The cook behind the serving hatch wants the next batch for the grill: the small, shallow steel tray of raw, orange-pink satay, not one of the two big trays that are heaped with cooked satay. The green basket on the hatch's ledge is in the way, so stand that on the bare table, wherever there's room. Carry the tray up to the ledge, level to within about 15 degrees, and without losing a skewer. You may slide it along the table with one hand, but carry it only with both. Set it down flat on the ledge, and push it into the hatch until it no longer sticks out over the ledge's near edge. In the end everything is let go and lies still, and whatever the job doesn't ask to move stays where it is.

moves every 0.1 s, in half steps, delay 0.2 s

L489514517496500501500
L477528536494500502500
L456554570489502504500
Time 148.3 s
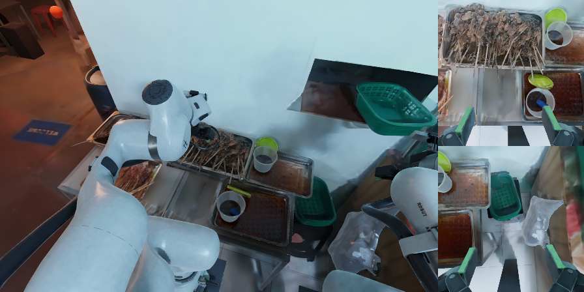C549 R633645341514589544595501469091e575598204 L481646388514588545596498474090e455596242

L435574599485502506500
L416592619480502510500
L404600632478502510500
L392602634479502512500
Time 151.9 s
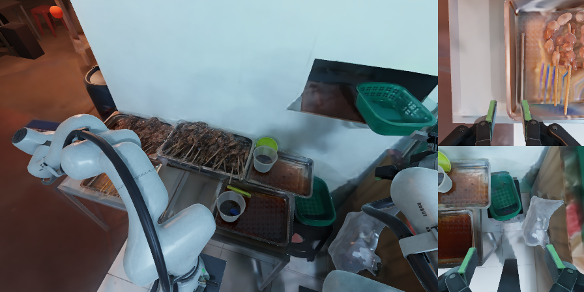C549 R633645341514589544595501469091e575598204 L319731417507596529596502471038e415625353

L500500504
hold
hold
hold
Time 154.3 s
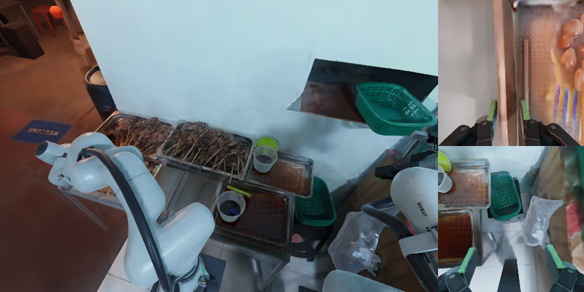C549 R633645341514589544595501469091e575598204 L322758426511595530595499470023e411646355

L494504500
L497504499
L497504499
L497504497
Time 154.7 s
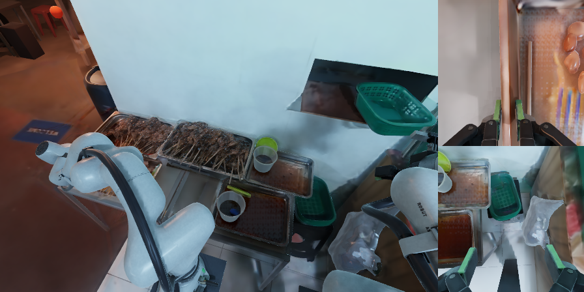C549 R633645341514589544595501469091e575598204 L322758426510595530596499472022e411647355

L497504497
L499504496
L499504496
L499504496498500501477
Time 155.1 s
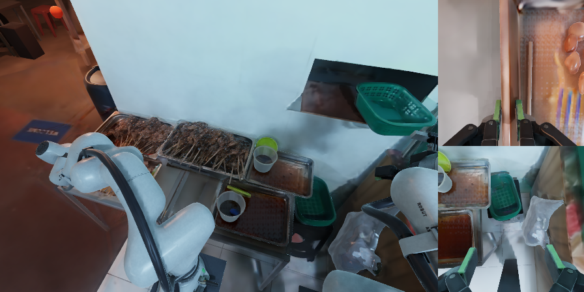C549 R633645341514589544595501469091e575598204 L322758427509595530596500472022e411647355

L499504496498500501477
L499502496498500501480
L499502496500500500480
L499502496500500500480
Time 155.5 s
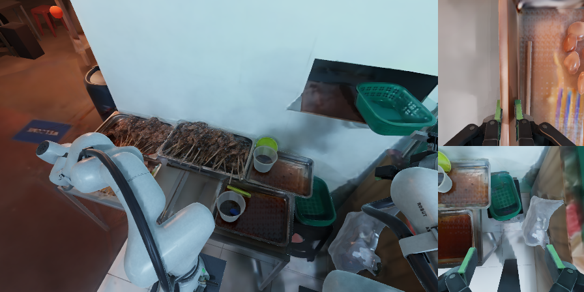C549 R633645341514589544595501469091e575598204 L322758426509595530596500472020e411645355

L499502496
L499502496
L499502496
L499502496
L499502496
L499502496
L517502487
L533502479
L558502467
L584502456
L608502447
L629502441498506494490
L500500500500500500490
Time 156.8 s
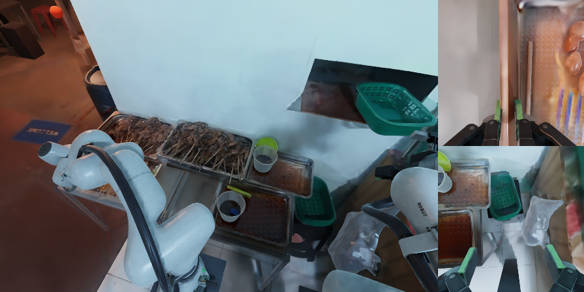C549 R633645341514589544595501469091e575598204 L324758424505595531597503475021e412642356

L500500500
hold
hold
L502492499499502498490
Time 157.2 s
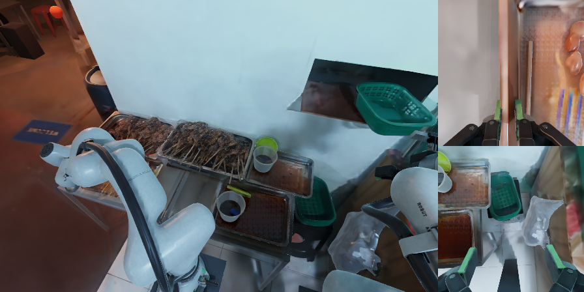C549 R633645341514589544595501469091e575598204 L324758424504595530597504475020e413640356

L504484499500504496490
L506478500500508494490
L510470498499510492490
L518470496499510492490
L524468495501508491490
L533468496501508491490
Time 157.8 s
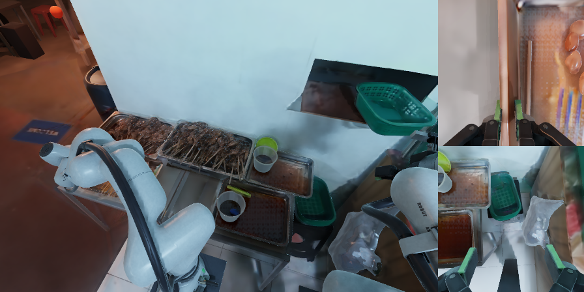C549 R633645341514589544595501469091e575598204 L324758423505595529596503474020e413640356

L539468496501508491490
L547468493501508491490
L554468490501510491490
L560468490501510491490
L564468489501510491490
L567468490502510493490
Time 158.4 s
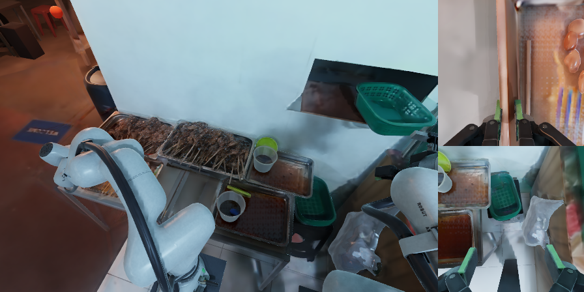C549 R633645341514589544595501469091e575598204 L325758422506596529596502473020e413638356

L565468491502508493490
L565468491502508493490
L565468491502508495490
L563468491502506495490
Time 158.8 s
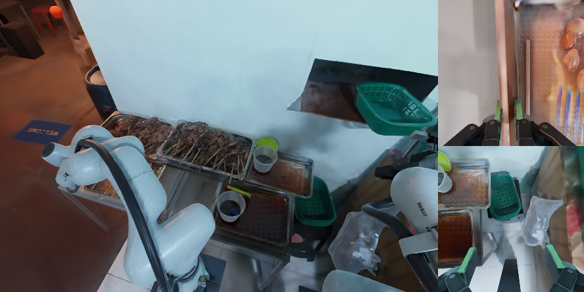C549 R633645341514589544595501469091e575598204 L329758421508596528596500471020e414635356

L563468491504506494490
L565468491504506494490
L563468491504506494490
L563468491504506494490
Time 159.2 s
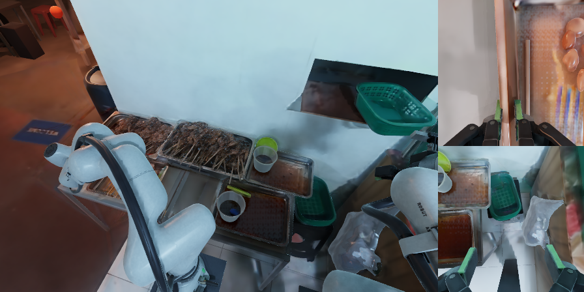C549 R633645341514589544595501469091e575598204 L334758420509596527596500471020e416632357

L563468491505506496490
L563468491505504496490
L563468491505504496490
L563468491507504495490
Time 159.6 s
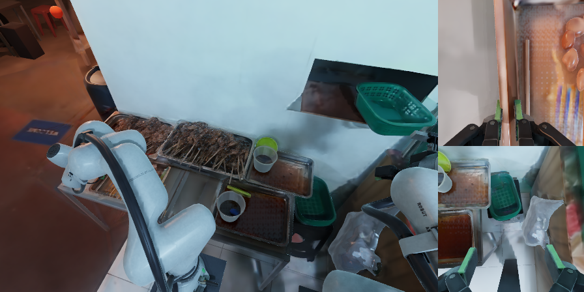C549 R633645341514589544595501469091e575598204 L337758419509596527595499470019e417629357

L563468491507504495490
L563468491507504495490
L563468491507504495490
L564468493507504495490
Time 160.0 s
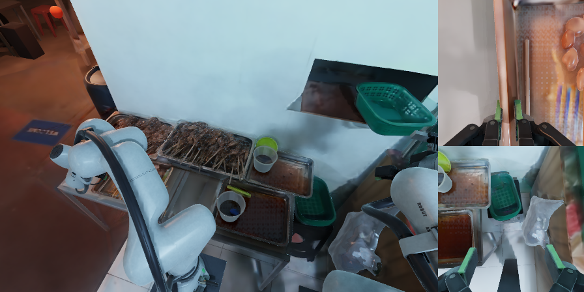C549 R633645341514589544595501469091e575598204 L341758417509596527595499470019e419626357

L564468493505504496490
L564468493505504496490
L564468493505504496490
L564468493507502495490
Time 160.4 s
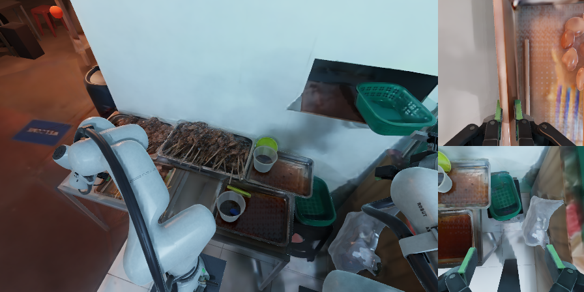C549 R633645341514589544595501469091e575598204 L345758416509596526595499470019e420623357

L563468491507502495490
L561470492507502495490
L561470492507502495490
L557476493507502495490
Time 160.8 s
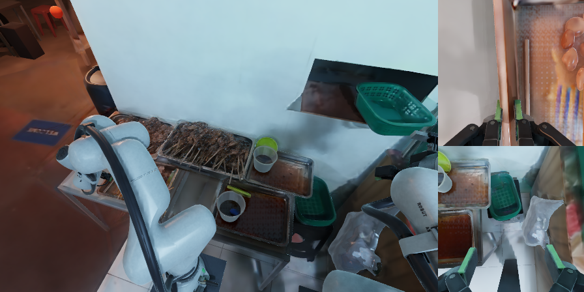C549 R633645341514589544595501469091e575598204 L349758415509596527595499470019e422621357

L552482496506502493490
L547484495504502494490
L544490497504502494490
L544496497504502492490
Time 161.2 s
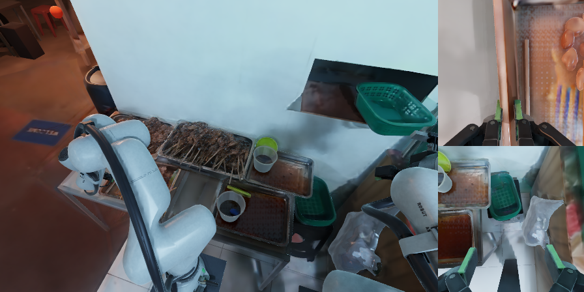C549 R633645341514589544595501469091e575598204 L351758415509596527595499470019e422619356

L544500497504502492490
L544500497504502492490
L544500497504502492490
L544500497504502492490
L544500497504502492490
L544500497504502492490
L544500497504502492490
L544500497504502492490
L544500497504502492490
L535500497502500495519
L525500497501500497519
L515500499501500497519
L503496501501500497511
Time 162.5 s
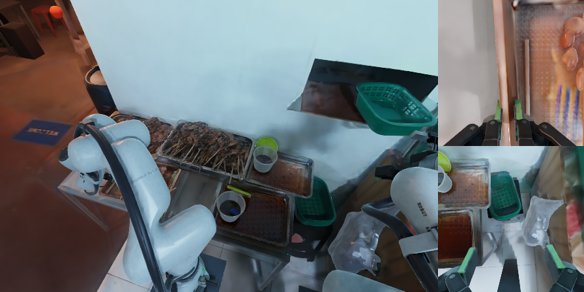C549 R633645341514589544595501469091e575598204 L351759414509596527595499470026e422619356

L503466503
L504436505
L514388503
L529344502
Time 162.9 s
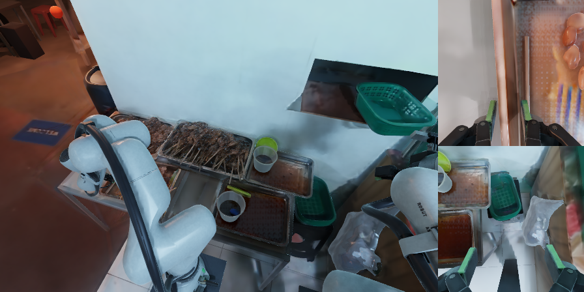C549 R633645341514589544595501469091e575598204 L350759414508596526595500470038e423618356

L565310501504502492500
L599294497503504490500
L645308493503508490500
L677328489502510489500
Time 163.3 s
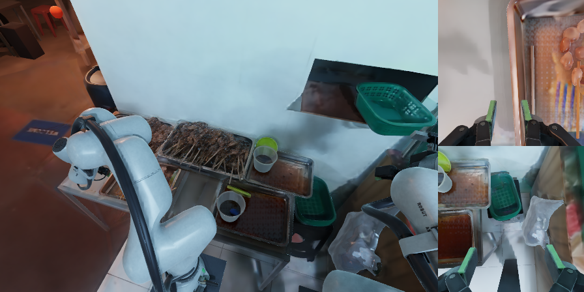C549 R633645341514589544595501469091e575598204 L349740417505596527595504469038e428609353

L706360487502512489500
L723386485502512489500
L726402482503512490500
L721410481504512494500
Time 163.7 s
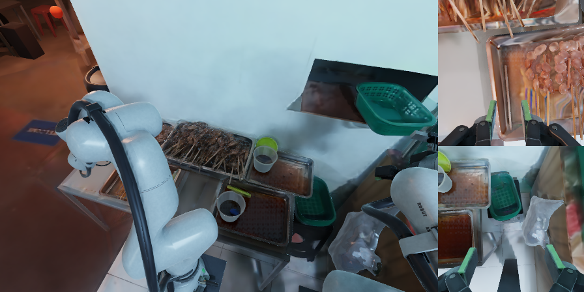C549 R633645341514589544595501469091e575598204 L373718422508596527593503462038e443591343

L717414481505514496500
L715414481505514496500
L715414481505514496500
L713414480505512496500
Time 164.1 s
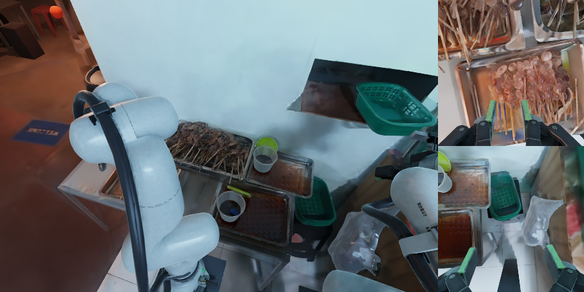C549 R633645341514589544595501469091e575598204 L397709424509596527590504456038e453582333

L708414480505512496500
L706416479504512494500
L702418475504514494500
L697422473504514494500
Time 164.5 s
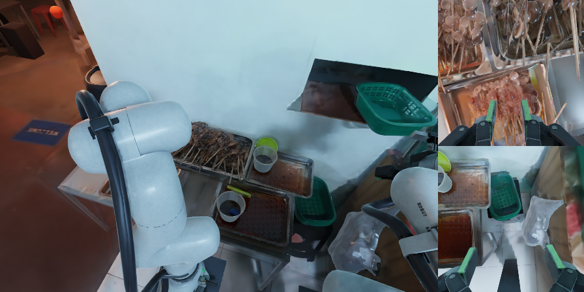C549 R633645341514589544595501469091e575598204 L428697428510596528585506448038e462575319

L696424469504516494500
L692426466504516494500
L691428463502516495500
L689430457502516495500
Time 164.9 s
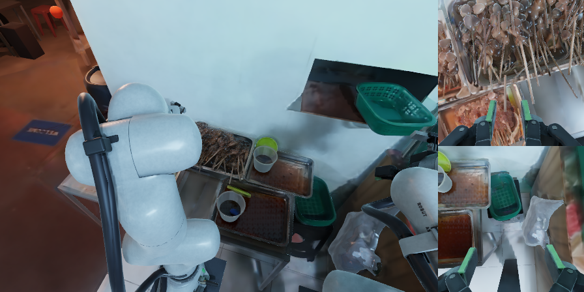C549 R633645341514589544595501469091e575598204 L456687430512594530581508441038e467573309

L686432454500518494500
L684432450500520494500
L680434445498520494500
L678434444497520493500
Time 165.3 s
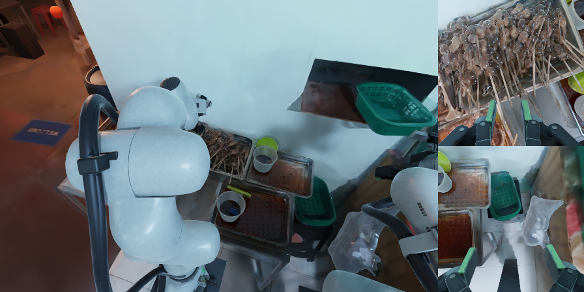C549 R633645341514589544595501469091e575598204 L481679430516593533575510435038e469572302

L676432445497522493500
L673432448497522493500
L672432446499524492500
L671434444499524492500
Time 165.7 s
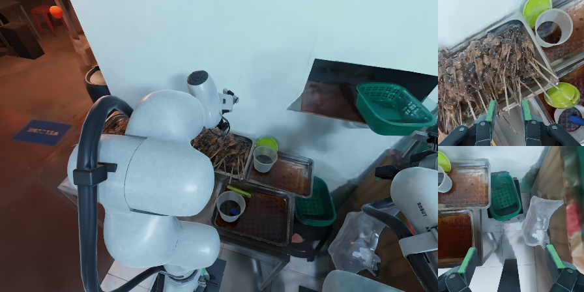C549 R633645341514589544595501469091e575598204 L511668427522591534566512426038e472572297

L673434442497524493500
L672436440496524491500
L672436440496526491500
L672440440496526491500
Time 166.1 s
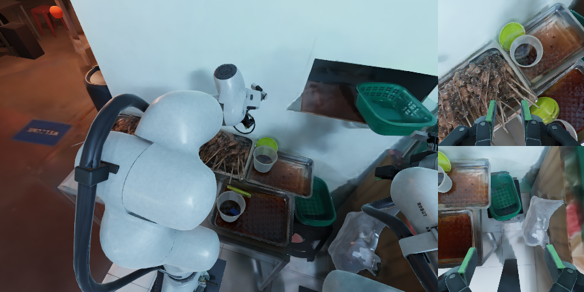C549 R633645341514589544595501469091e575598204 L535660423528590535558514419038e473572296

L672446440496528491500
L674448441496528491500
L674450441496530491500
L673450444496530491500
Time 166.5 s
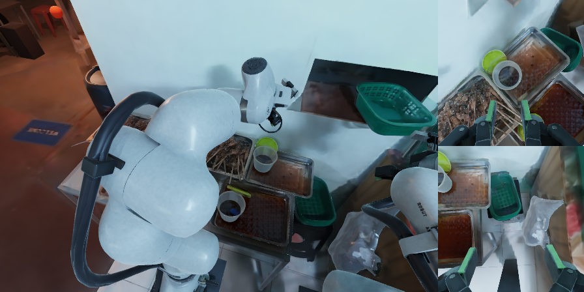C549 R633645341514589544595501469091e575598204 L561650417536587535546516413038e475572298

L673448444496530491505
L674448446497530493505
L673448448499530492505
L673448450500530494500
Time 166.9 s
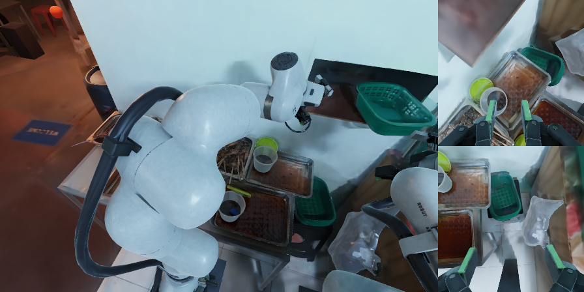C549 R633645341514589544595501469091e575598204 L587642409546583531533517407043e480573304

L673450450500530494500
L676450451500530494500
L677450453500530494500
L677450453500530496500
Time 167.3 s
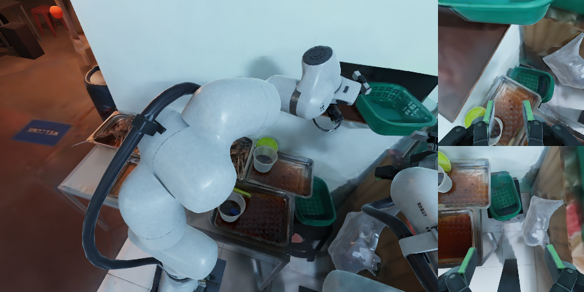C549 R633645341514589544595501469091e575598204 L613633402554580527519520404043e487575313

L671452455499528496500
L665454455499528498500
L636464464497524499500
L609472472496520501500
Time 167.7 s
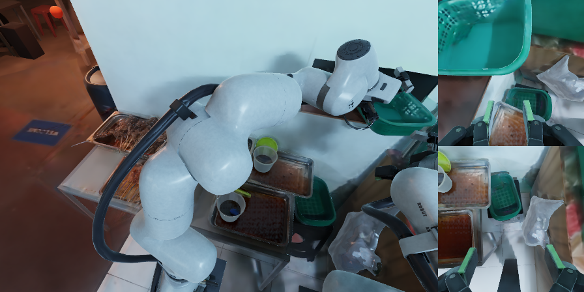C549 R633645341514589544595501469091e575598204 L638625396561576523506524403043e496581323

L568484481495512504500
L536492487495508504500
L512496487494504507500
L500500483494502507500
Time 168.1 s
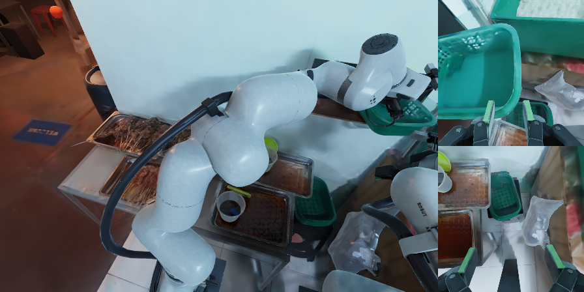C549 R633645341514589544595501469091e575598204 L652622395565574519500525403043e505587330

L496500478495504508500
L495502476495504508500
L494502479496502508500
L496502484
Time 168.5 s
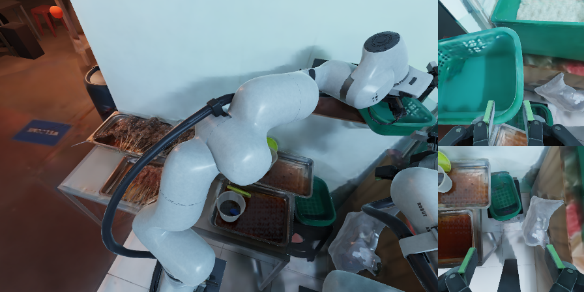C549 R633645341514589544595501469091e575598204 L653621394564575517499524403043e506588331

L495504493
L496504500
L495502504
L494500502
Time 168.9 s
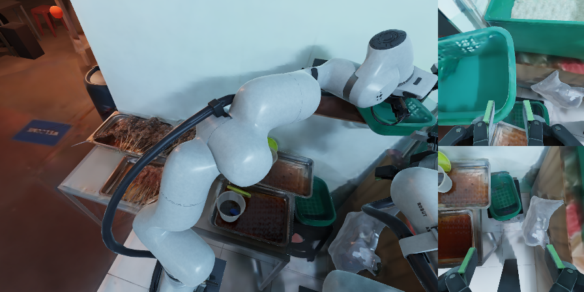C549 R633645341514589544595501469091e575598204 L653621392562576516497523403043e507588330

hold
hold
hold
hold
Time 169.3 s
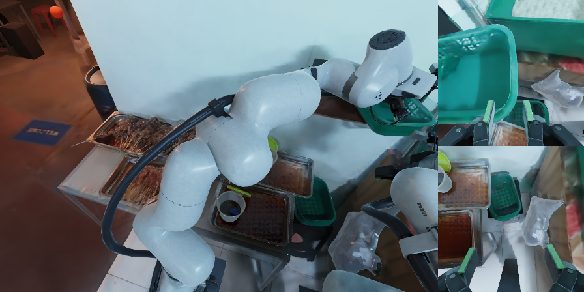C549 R633645341514589544595501469091e575598204 L652622393562577516498523403043e507588330

hold
hold
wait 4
L499504498
L499504498
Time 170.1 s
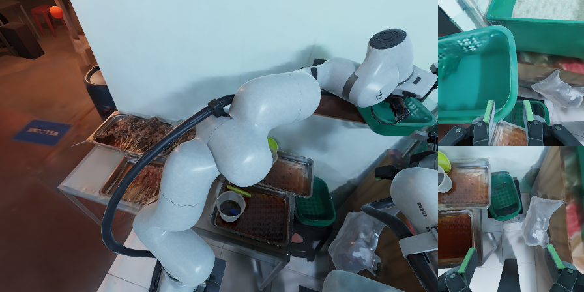C549 R633645341514589544595501469091e575598204 L652621393562577517498523403043e507588330

hold
hold
hold
hold
hold
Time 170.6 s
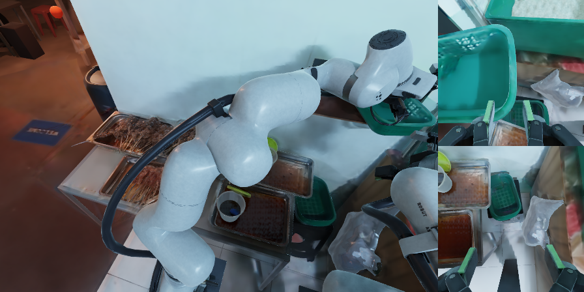C549 R633645341514589544595501469091e575598204 L652622392562577516498523403043e507588330

L515514499
L528528496
L552550496
L572568499501498497500
L585578509
L591578519
L584566526502498495500
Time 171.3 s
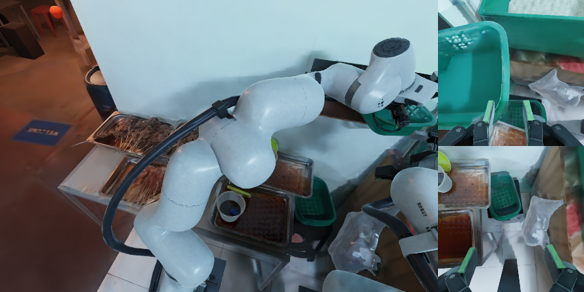C549 R633645341514589544595501469091e575598204 L656630389560578516498522402043e510591330

L576552531502498495500
L558534530502498495500
L546518526504500494500
L536506521504500494484
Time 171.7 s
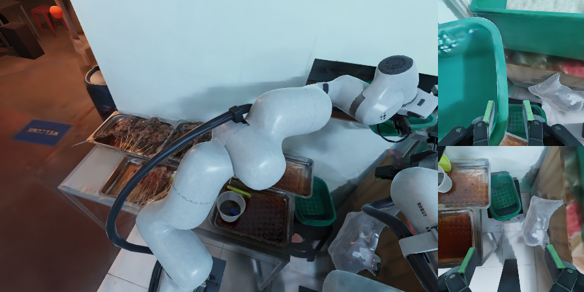C549 R633645341514589544595501469091e575598204 L665639391560578516498521402043e517597333

L529500519504500494484
L526500518504500494460
L523502517505500496470
L522504513503500497472
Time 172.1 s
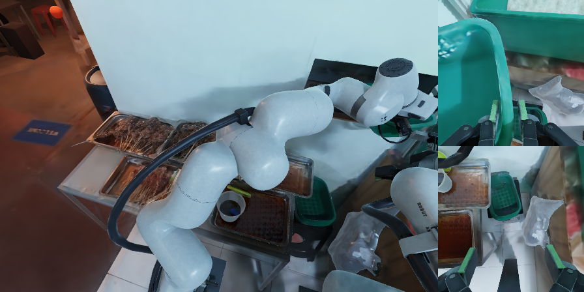C549 R633645341514589544595501469091e575598204 L666639391561578516499521402027e519599334

L518502508501500497480
L512502504499500498480
L505502502499500498480
hold
